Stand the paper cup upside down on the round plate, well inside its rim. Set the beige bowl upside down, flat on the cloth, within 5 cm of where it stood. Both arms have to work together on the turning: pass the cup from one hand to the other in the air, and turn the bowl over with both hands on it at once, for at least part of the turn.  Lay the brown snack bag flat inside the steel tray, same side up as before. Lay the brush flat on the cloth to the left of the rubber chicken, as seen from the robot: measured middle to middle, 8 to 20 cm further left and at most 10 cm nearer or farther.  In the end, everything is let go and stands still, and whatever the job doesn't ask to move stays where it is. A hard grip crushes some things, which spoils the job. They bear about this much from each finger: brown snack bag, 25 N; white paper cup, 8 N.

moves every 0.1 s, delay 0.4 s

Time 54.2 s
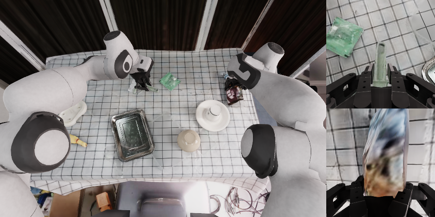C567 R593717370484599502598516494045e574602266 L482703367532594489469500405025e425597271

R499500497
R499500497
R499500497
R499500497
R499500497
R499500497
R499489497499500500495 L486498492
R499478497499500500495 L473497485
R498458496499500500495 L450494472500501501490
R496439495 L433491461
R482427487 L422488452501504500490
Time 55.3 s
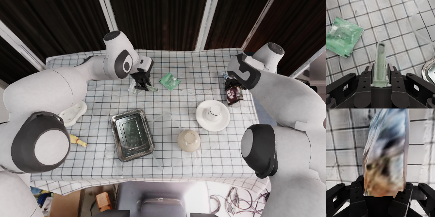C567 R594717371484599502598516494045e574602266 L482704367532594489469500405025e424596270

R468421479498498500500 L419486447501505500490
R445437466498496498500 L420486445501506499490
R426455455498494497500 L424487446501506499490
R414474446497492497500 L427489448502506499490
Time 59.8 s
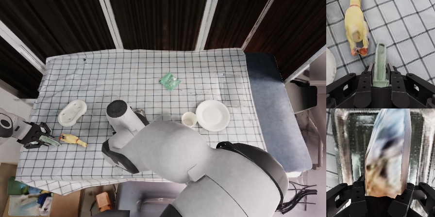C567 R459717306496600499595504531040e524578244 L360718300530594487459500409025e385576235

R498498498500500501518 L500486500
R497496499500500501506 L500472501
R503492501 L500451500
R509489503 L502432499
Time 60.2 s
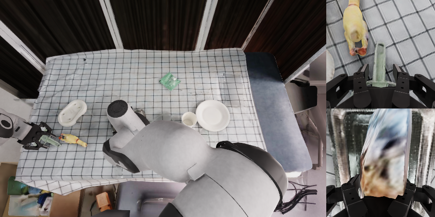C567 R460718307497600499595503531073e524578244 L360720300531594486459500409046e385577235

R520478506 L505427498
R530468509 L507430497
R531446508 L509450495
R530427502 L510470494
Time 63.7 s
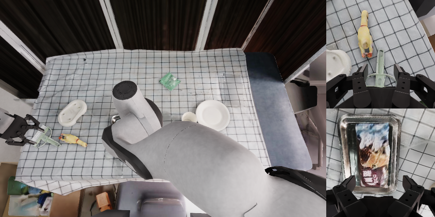C567 R470692309496600499595504532085e535565232 L360696300531594487460500408048e395567228

hold
hold
R509498505496507500500 L515499501501502501537
R517496510491513501500 L529497503501504501537
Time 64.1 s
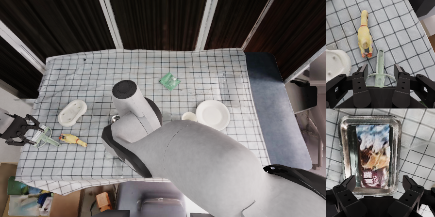C567 R470692310496600499595504532085e535565233 L360696300531594487460500408048e395567228

R531493520484523502500 L554495506502506502535
R541491530478531502500 L575492508503508504523
R547491536475536503500 L587489507505508506512
R548493540473539503500 L591486504505508507500
R546495540473539503500 L590485500505507508500
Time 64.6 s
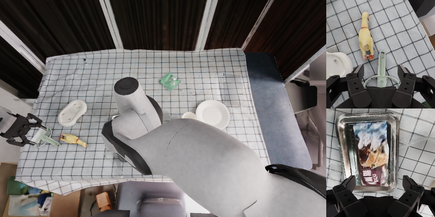C567 R472692310496600493597506525085e536566234 L363697301531594486457500409067e396566229

R544495539472539502500 L586486499504506509500
R542495538472539502500 L584489499504506509500
R542494538472539502500 L582491500505506508500
R542493539472539502500 L582493502505506508500
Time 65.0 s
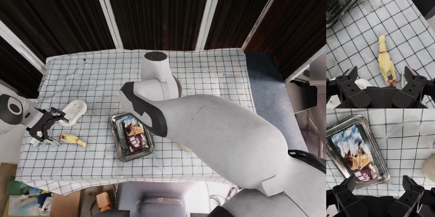C567 R487687318487595471599510488085e540569241 L388696307529595486447503415085e405562229

R544492539471539502500 L581494502505505508500
R545492540471539502500 L580495503505505507500
R546492541471539502500 L580496504506505507500
R547492541472539502500 L579497505506506507500
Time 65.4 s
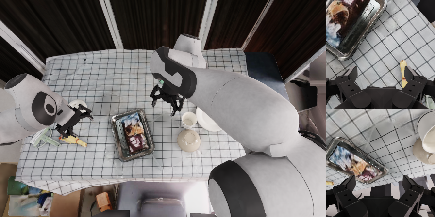C567 R501684327469583454586504449085e547578252 L416693309523596486438503422085e418558227

R547491541471538502500 L578498506506506507500
R548490540471538502500 L577500507506507508500
R548490540471538502500 L578502510506507507500
R543492535475533502500 L581504514505507505500
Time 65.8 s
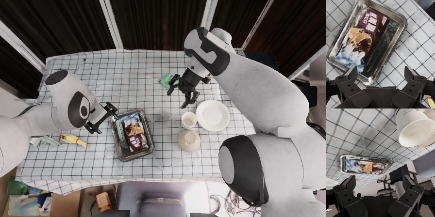C567 R514681337447567448559486421085e556589261 L443692312518597487431504428085e425557227

R537493530478528501500 L584506517505507504500
R523495519486518501500 L586509519504507503500
R512496512491510500500 L587510520504507503500
R504497506495505499500 L587512520504507502500
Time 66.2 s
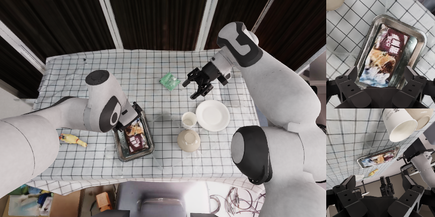C567 R528678348426551457527463411085e567599266 L467691313510599491424502435085e431558229

R501497504497503499500 L586512519503507503500
R501497503498502499500 L585512519503507504500
R502498503 L585511520503507504500
R503498503 L574509519503506504500
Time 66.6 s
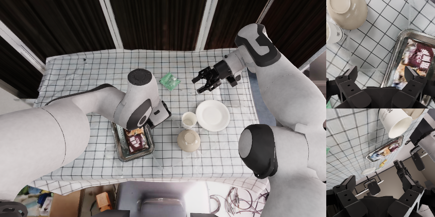C567 R535677353418544464512451413085e573603267 L493692316506600495418502443085e435563238

R503499502 L563508518503504503500
R503500501 L538506516503501502500
R503501501 L518503514
R502501500 L504501511502498501500
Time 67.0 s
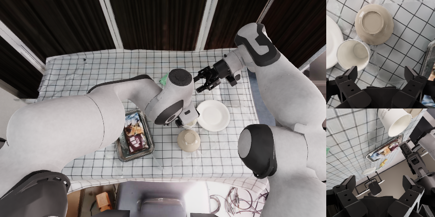C567 R534677353418544464510450414085e572604267 L519694319502600497412501452085e444571249

L497498508502498501500
L497497506502498502500
L499497503
L501498500
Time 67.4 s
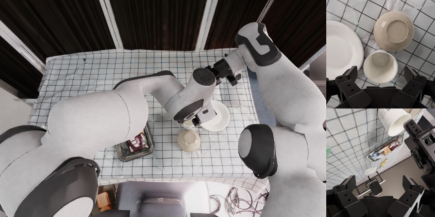C567 R535677354418544465509449414085e573604267 L532697321501600497410500456085e451578254

L502499498
L503500497
L502500498
hold
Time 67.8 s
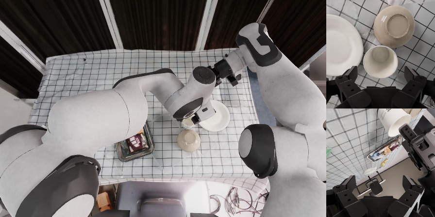C567 R535677354417544465509449414085e573604267 L531696323500600499411499455085e451579255

hold
hold
hold
hold
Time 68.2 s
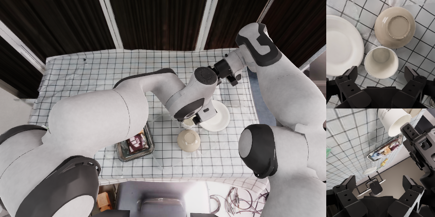C567 R535677354417544465509449414085e573604267 L532696323499600499411499454085e451579255

hold
hold
hold
hold
L500506499
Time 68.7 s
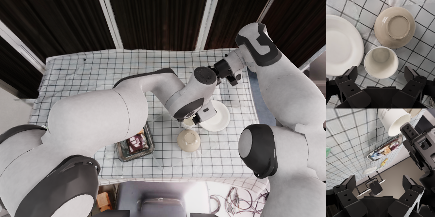C567 R535677354417544465509449414085e573604267 L531696323499600499411499454085e451579255

L500512497
L500521496
L501529496
L502533497
L502535499
L501531500
L501525501
L502515501
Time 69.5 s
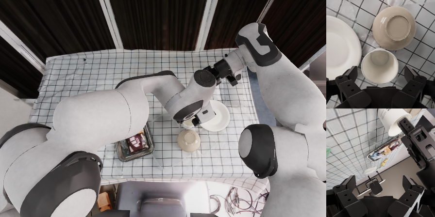C567 R535677354417544465509449414085e573604267 L531701322499600498411498455085e451581257

L502507502503500499500
L502501503503500499500
L502499503503499499500
L501499503503499500482
